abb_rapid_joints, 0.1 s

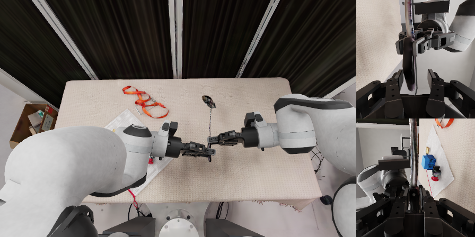R joints -8 16 -5 -141 71 93 -113, 402 -103 174, -7 98 -20, 2 -20 -98, 19. L joints -18 11 3 -148 -95 103 24, 353 -83 182, -10 -98 -18, -3 -18 98, 42. Camera 196 19 867, 39 1 -92, 2 -100 -1
T_ROB_R: MoveAbsJ [-8.1,16.0,-4.7,-140.6,70.8,93.1,-113.0], vmax, fine, tool0;
T_ROB_R: g_MoveTo 18.8;
T_ROB_L: MoveAbsJ [-17.9,11.2,2.6,-147.5,-95.1,102.9,23.8], vmax, fine, tool0;
T_ROB_L: g_MoveTo 41.7;

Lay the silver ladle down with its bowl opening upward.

T_ROB_R: MoveAbsJ [-8.1,15.3,-4.8,-141.0,70.5,93.2,-112.7], vmax, fine, tool0;
T_ROB_R: g_MoveTo 0.2;
T_ROB_L: MoveAbsJ [-18.7,11.8,2.1,-147.2,-97.4,104.9,24.4], vmax, fine, tool0;
T_ROB_L: g_MoveTo 41.9;
